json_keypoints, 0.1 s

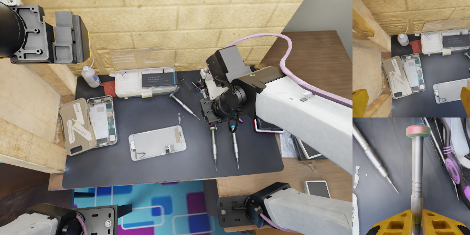R 258 -146 57, 24 7 -97, 22 -98 -2, 9. L 279 171 319, 49 0 -87, -2 -100 -1, 94. Camera 52 -4 570, 36 -7 -93, -8 -100 4
{"right": {"points": [229.6, -154.2, 173.7, 254.8, -131.8, 57.6, 261.1, -159.9, 57.2]}, "left": {"points": [220.2, 171.6, 423.0, 278.1, 114.3, 318.0, 280.6, 228.5, 319.2]}}

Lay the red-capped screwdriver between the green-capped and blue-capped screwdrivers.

{"right": {"points": [180.9, -167.0, 173.1, 207.3, -154.7, 56.3, 208.8, -174.7, 56.2]}, "left": {"points": [220.1, 171.6, 423.0, 278.1, 114.3, 318.0, 280.5, 228.6, 319.2]}}
